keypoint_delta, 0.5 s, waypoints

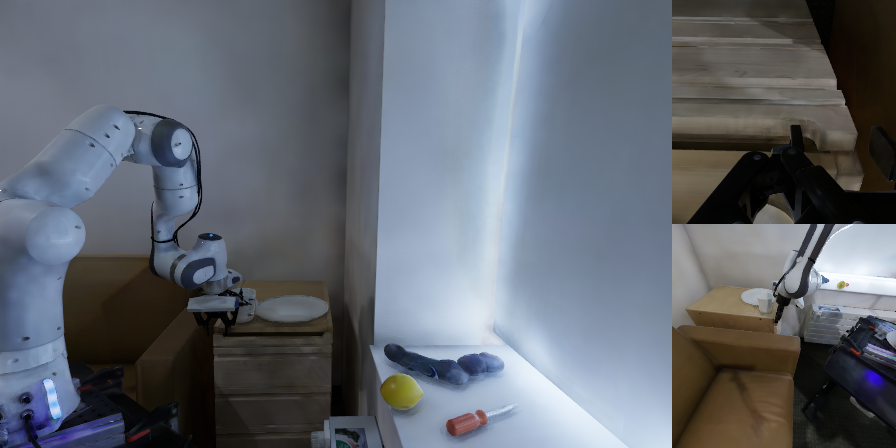R -377 536 1255, -3 97 24, -100 -1 -7, 54. Camera 563, 0 14 99, 100 -1 0

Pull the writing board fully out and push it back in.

R499501501499500499507501501
